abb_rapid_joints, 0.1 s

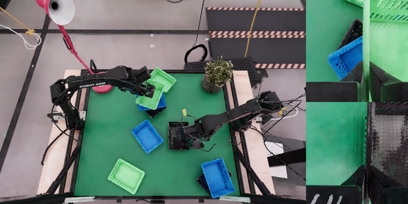R joints 16 90 52 -40 4 -73, -68 -167 49, 0 22 -98, 2 98 22, 3. L joints 20 102 86 -54 -5 -51, 144 81 160, 19 -30 -93, -34 -91 23, 3. Camera -289 19 1048, 39 0 -92, 1 -100 0
T_ROB_R: MoveAbsJ [16.0,90.0,51.7,-39.5,3.6,-73.1], vmax, fine, tool0;
T_ROB_R: g_MoveTo 2.5;
T_ROB_L: MoveAbsJ [19.6,101.5,85.5,-53.9,-5.3,-50.7], vmax, fine, tool0;
T_ROB_L: g_MoveTo 2.6;

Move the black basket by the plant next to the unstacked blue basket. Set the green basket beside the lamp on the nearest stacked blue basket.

T_ROB_R: MoveAbsJ [15.9,91.1,50.2,-36.9,3.5,-73.2], vmax, fine, tool0;
T_ROB_R: g_MoveTo 0.0;
T_ROB_L: MoveAbsJ [19.5,101.8,83.4,-51.4,-5.4,-50.8], vmax, fine, tool0;
T_ROB_L: g_MoveTo 0.0;
